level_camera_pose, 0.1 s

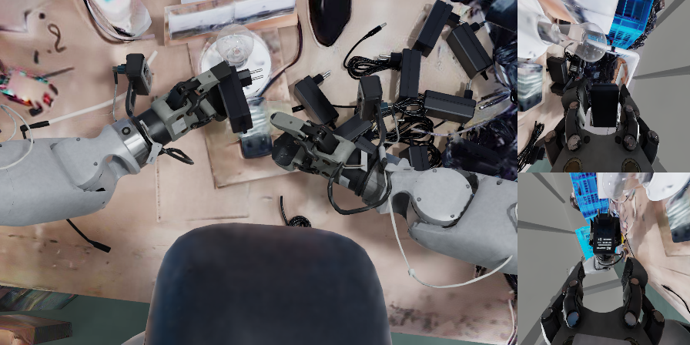R 27 1073 244, -86 19 48, 8 97 -25, 69. L -49 1100 325, 81 9 58, -7 -97 24, 53. Camera 1280, 0 99 17, 100 0 0
R507768311414519548508597475069 L488775331581509558493403524053

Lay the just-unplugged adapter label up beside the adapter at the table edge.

R507768311414519548508597476069 L487775332580508559492403524011
